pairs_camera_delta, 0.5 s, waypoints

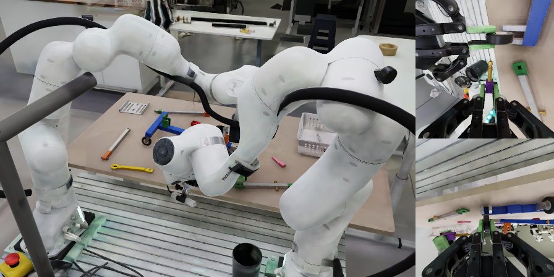R 19 119 1208, 38 25 89, -85 -29 44, 12. L 109 121 1172, -12 99 4, 47 2 88, 13. Camera 829, 0 -83 -55

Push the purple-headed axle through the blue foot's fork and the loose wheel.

R: position x=+0 y=+0 z=+0 rotation rx=+0.0 ry=+0.0 rz=-0.1 grip=-12 | L: position x=-4 y=+33 z=+27 rotation rx=+0.1 ry=-1.1 rz=-0.5 grip=-13
